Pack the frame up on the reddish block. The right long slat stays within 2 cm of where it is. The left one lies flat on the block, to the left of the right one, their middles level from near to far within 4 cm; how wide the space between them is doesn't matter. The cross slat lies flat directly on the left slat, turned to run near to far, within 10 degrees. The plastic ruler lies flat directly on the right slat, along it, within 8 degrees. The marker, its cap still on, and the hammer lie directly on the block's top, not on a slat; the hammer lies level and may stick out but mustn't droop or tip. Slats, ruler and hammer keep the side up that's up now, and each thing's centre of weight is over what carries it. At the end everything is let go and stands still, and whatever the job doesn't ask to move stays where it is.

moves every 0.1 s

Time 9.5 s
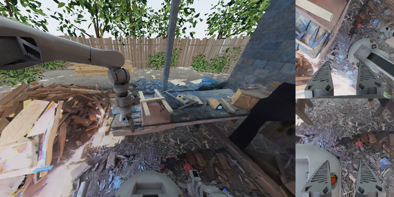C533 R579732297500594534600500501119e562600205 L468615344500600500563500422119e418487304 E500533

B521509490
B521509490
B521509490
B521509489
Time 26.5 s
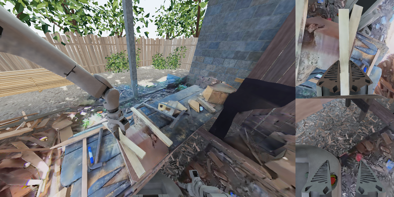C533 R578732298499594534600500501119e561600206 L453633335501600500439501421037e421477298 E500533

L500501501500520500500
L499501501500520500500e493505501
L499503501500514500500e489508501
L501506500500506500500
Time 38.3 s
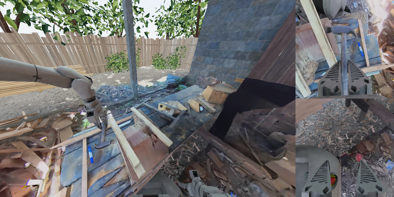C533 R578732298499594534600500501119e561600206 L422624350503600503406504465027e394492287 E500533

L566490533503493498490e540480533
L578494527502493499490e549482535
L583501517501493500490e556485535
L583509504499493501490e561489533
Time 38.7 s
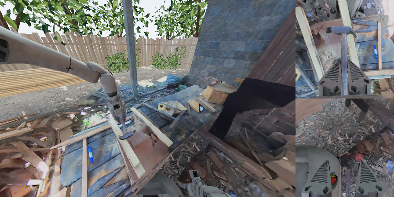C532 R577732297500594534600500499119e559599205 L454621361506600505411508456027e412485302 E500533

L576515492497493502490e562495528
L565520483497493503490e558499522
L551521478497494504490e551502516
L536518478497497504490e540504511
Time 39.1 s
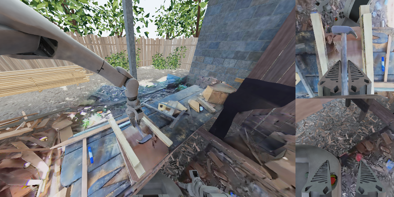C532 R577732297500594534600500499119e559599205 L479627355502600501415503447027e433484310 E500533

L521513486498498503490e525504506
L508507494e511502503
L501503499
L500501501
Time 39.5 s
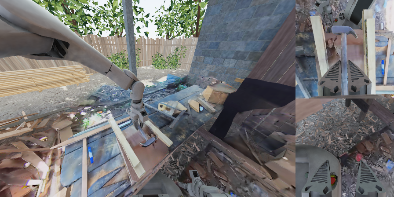C532 R577732297500594534600500499119e559599205 L483630352500600500416500446027e438485311 E500533

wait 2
L500507501
L501513501
L500516502
L499516503
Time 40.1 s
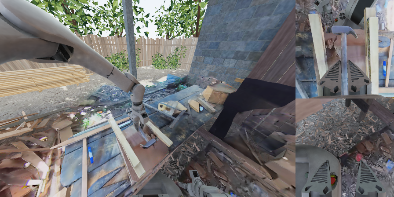C532 R577732297500594534600500499119e559599205 L484634352501600499416500445027e439487313 E500533

L498516503
L499516503
L499512503
L499509503
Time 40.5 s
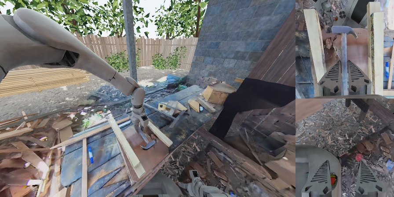C532 R577732297500594534600500499119e559599205 L484639352501600499416500445027e441491315 E500533

L499508503
L498508503
L498508502
L498505502501501501519
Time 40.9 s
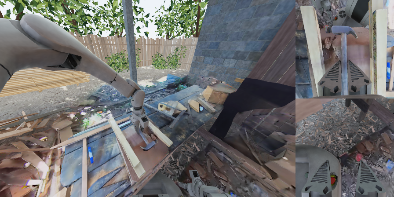C532 R577732297500594534600500499119e559599205 L484642352501600499416500445027e441492316 E500533

L498502503501501501519
L499501503501501500517
L499501503
L498501502
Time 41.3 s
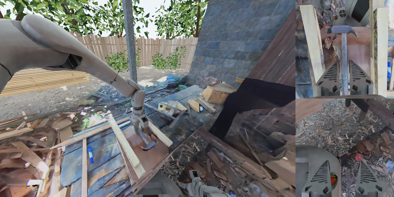C532 R577732297500594534600500499119e559599205 L484642353501600500416501446043e441492316 E500533

L498501501
hold
L500494500
L500488500
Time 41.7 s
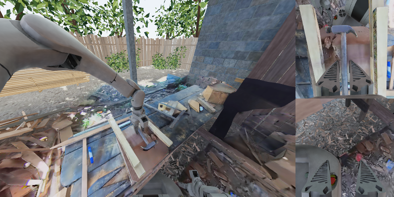C532 R577732297500594534600500499119e559599205 L483641353500600500416500446043e441492315 E500533

L500484500
L501485499
L501485499500499500496
L502484499
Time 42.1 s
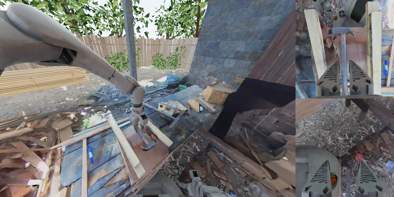C532 R577732297500594534600500499119e559599205 L483636353500600501416500446040e440488314 E500533

L502483500
L501487500
L501487499499500500491
L501485498499500500491
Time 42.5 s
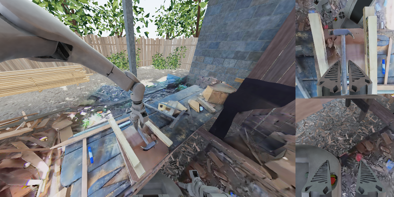C532 R577732297500594534600500499119e559599205 L483631353500600500416500446031e439485312 E500533

L502483500
L502488499
L502494498
L501498498
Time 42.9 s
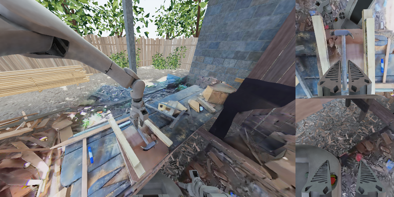C532 R577732297500594534600500499119e559599205 L483628353500600501416500446029e439483311 E500533

L501499498
L501499498
L501499499
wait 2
L496498503e495499499
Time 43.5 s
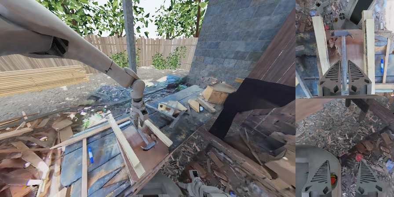C532 R577732297500594534600500499119e559599205 L483627353500600500416500446029e437483310 E500533

L483495510502499499500e486498497
L465492520504499499500e472498494
L447489525504498500500e460499490
L432489524504497500500e451502486
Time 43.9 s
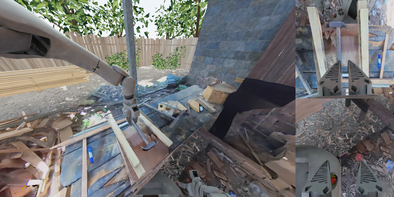C532 R577732297500594534600500499119e559599205 L467625359500600504417502444029e426483307 E500533

L419491520504496500500e443505479
L413495510503496500500e439509473
L410502498502496500500e439515468
L413509486501496500500e441521463
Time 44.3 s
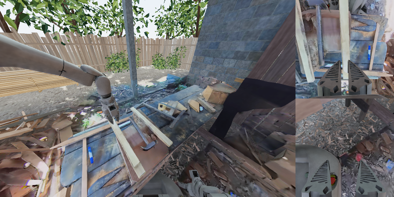C532 R577732297500594534600500499119e559599205 L432624361499600507419503441029e403488297 E500533

L421516474499496499500e445526459
L432523465498497499500e452530459
L444528460497498499500e460532460
L459528460497499498500e469531463
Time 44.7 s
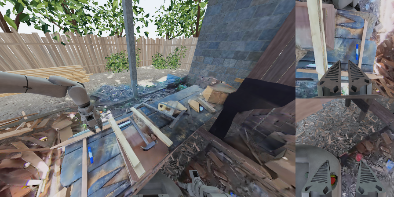C532 R577732297500594534600500499119e559599205 L406634347499600503421501439029e385499282 E500533

L470527463497499498500e477528468
L481521471e484522476
L489513482499500500500e491513485
L497503496e497506494
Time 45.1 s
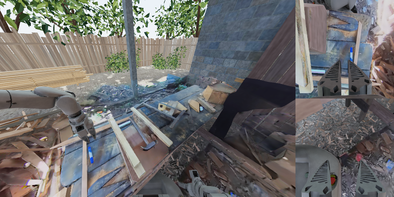C532 R577732297500594534600500499119e559599205 L399641337501600500421501439029e379506273 E500533

L498501500
L498503498
L497502499
L497502499
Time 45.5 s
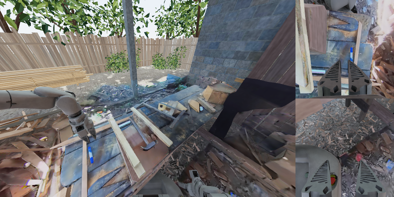C532 R577732297500594534600500499119e559599205 L399641337501600500421501439029e379507273 E500533

L497501499
L498501500
hold
hold
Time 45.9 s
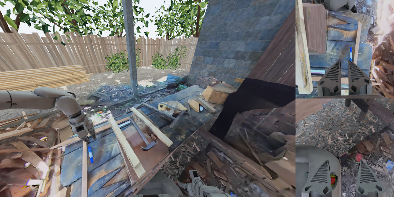C532 R577732297500594534600500499119e559599205 L399641337500600500421500439029e379507274 E500533

L497507500e500503501
L491526497e500509506
L483549488500499499500e501517511
L477565478e501523514
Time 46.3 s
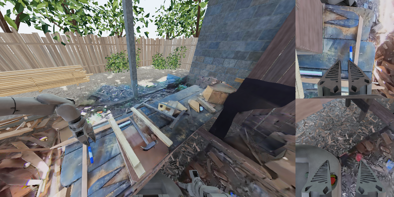C532 R577732297500594534600500499119e559599205 L394654336501600502421502439029e379511276 E500533

L475566472e502525514
L479558469498501501500e502524511
L486538475e501517507
L494518486e501509503
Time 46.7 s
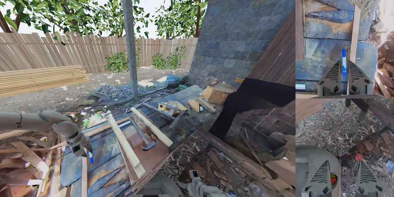C532 R577732297500594534600500499119e559599205 L387673327500600501420501440029e379518279 E500533

L497505496
hold
hold
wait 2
L500506503
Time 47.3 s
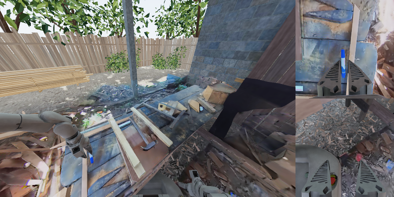C532 R577732297500594534600500499119e559599205 L387674327500600501420501440029e380519280 E500533

L501511504
L502515502499499500500
L502510500
L501509498
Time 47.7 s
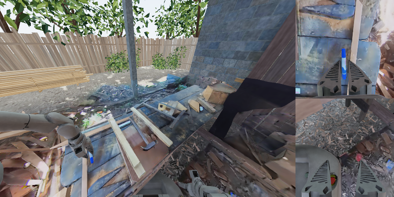C532 R577732297500594534600500499119e559599205 L387678328500600501420500440029e382520285 E500533

L502510500
L502512499
L501511498
L501507498
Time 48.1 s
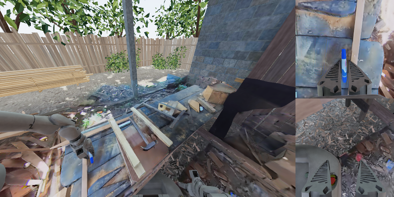C532 R577732297500594534600500499119e559599205 L387682328500600501420500440029e383522288 E500533

L502503499500499500494
L502501500500499499494
L503500500499499499488
L502500499499499499488
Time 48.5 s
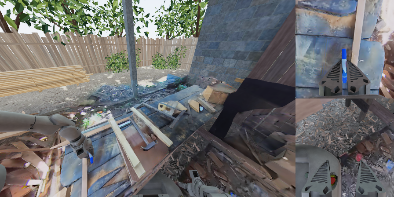C532 R577732297500594534600500499119e559599205 L387682328500600501421500439017e384523288 E500533

L502500499500500500490
L501500499500500500491
L500500499500500500494
L499500500500500500494
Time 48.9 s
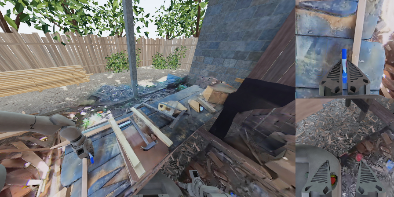C532 R577732297500594534600500499119e559599205 L387682328500600501421501439017e384522288 E500533

L499494500500500500504
L500488500
L501485502
L501484502
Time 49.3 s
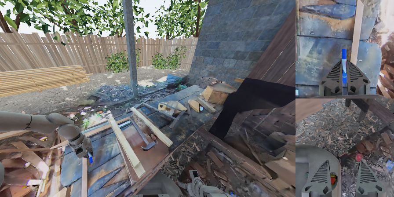C532 R577732297500594534600500499119e559599205 L387678327500600500421500439017e382521285 E500533

L500484502
L501484503
L501490503
L501496502
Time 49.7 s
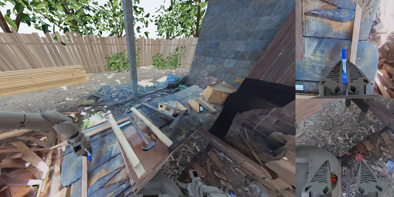C532 R577732297500594534600500499119e559599205 L387674328501600500421501439017e380519282 E500533

hold
hold
hold
L501495502e500497500
L505481508500499501500e499491496
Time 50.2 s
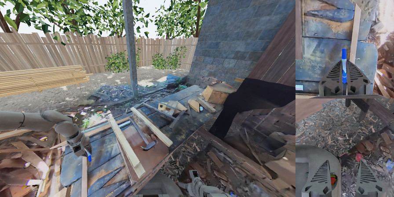C532 R577732297500594534600500499119e559599205 L387672328500600500421500439017e380517281 E500533

L511461517e498483490
L517445522501498499500e496478484
L521436523e496477480
L523433521e496479478
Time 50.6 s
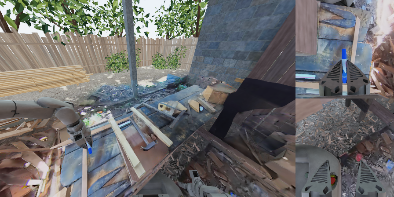C532 R577732297500594534600500499119e559599205 L393652332499600498422498437017e379510275 E500533

L523437516502501498500e496482479
L520447512502502498500e497487482
L513465509e498492488
L507484505e499497494
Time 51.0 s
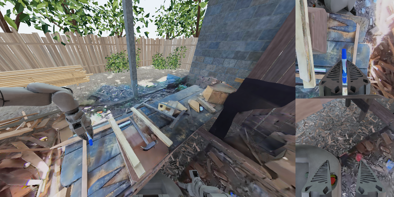C532 R577732297500594534600500499119e559599205 L398635336500600500421500439017e378506269 E500533

L504496501
L503499500
L503500500
L503500500
L503500500
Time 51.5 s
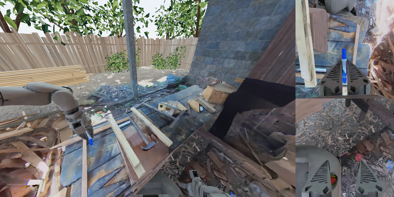C532 R577732297500594534600500499119e559599205 L399634336500600500421500439017e378505269 E500533

hold
hold
L503497504e501497502
L510490514502500500500e505489509
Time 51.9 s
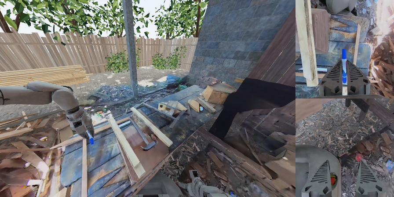C532 R577732297500594534600500499119e559599205 L401633337501600501421501439017e379504271 E500533

L520483523503499501500e512478519
L535477533504499501500e521468529
L550478536503500501500e531464539
L564484530502502501500e541466546
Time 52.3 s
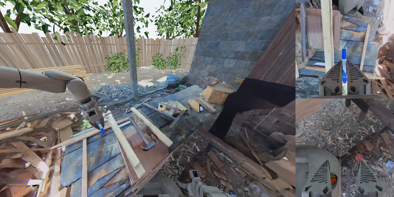C532 R577732297500594534600500499119e559599205 L418623351502600506422506437017e388493282 E500533

L576494519500503501500e549470548
L583504507498503502500e556477548
L583514492497504502500e559485545
L577522479496505502500e558493538
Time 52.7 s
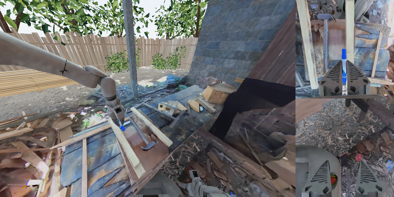C532 R577732297500594534600500499119e559599205 L453624353503600505420505440017e409484299 E500533

L564522473496504502500e552498530
L547520473496503503500e541501522
L527514481497503502500e526503513
L510507491e511502506
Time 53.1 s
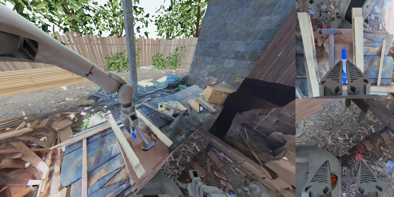C532 R577732297500594534600500499119e559599205 L470630345501600500418501443017e423484307 E500533

L501502498
hold
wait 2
L500506500
L500512501
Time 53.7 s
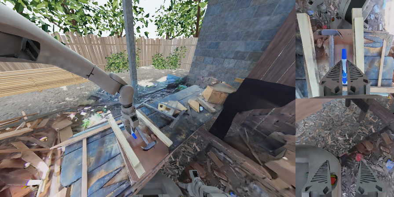C532 R577732297500594534600500499119e559599205 L470632344501600500418501443017e424484308 E500533

L499516502
L498516503
L498516503
L498514503
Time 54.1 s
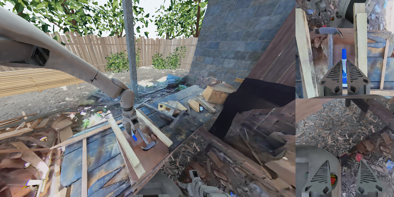C532 R577732297500594534600500499119e559599205 L470638344501600499418501443017e425488311 E500533

L498511502
L498508502
L498507503
L498507503
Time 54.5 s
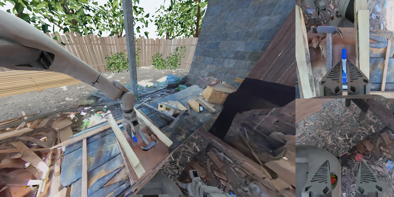C532 R577732297500594534600500499119e559599205 L471641344501600499418501443017e426490312 E500533

L497505503501500501516
L497502503501500501516
L498501503501500501511
L498500502
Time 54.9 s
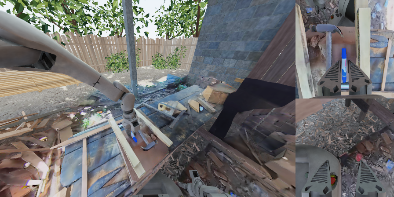C532 R577732297500594534600500499119e559599205 L470642344500600500418500443030e427491312 E500533

L499500502
hold
hold
L499494501
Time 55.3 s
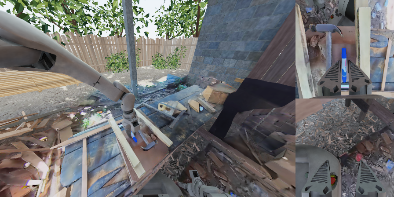C532 R577732297500594534600500499119e559599205 L470642345500600500418500443030e426490312 E500533

L500488501
L500484500
L502485499
L502485498499500499505
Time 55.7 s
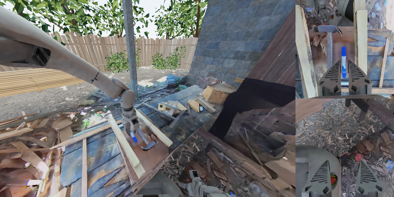C532 R577732297500594534600500499119e559599205 L469637345500600501418500443031e426487310 E500533

L502484498499500499505
L502483498
L502488499
L502488499500500500507
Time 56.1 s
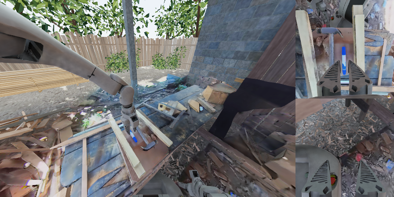C532 R577732297500594534600500499119e559599205 L469632345500600501418500443036e424484308 E500533

L502485498500500500507
L502483498
L501489498
L502495498
